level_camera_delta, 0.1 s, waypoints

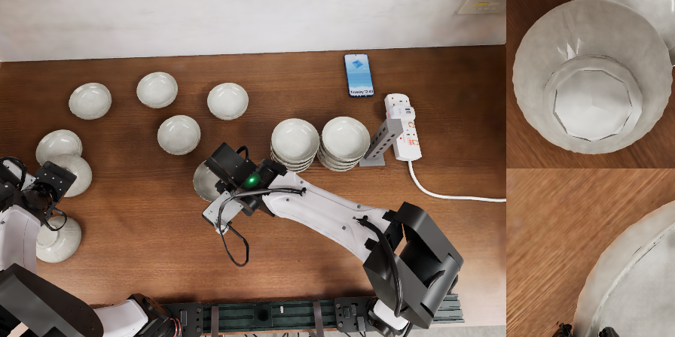R -55 715 212, -27 93 23, -72 -36 59, 10. L -471 682 221, -29 81 52, 57 -29 77, 76. Camera 793, -1 93 36, 100 1 0

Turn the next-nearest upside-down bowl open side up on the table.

R505522496498501497490 L491510510501499501501
